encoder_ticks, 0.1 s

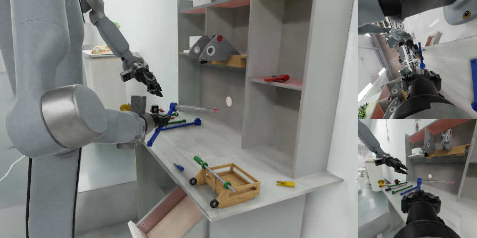R joints -65 48 -32 106 22 10 15, 381 45 126, 71 69 -15, 70 -72 2, 8. L joints 143 26 -49 -94 56 -13 -55, 392 163 198, 14 -94 -31, 26 34 -90, 29. Camera 25 -881 410, 38 88 -28, 92 -40 0
1313,2596,1683,3258,2300,2163,2217,8,3670,2346,1487,983,2686,1905,1423,29

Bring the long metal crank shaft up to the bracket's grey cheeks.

1332,2591,1666,3262,2284,2174,2171,0,3670,2346,1487,983,2686,1905,1423,28
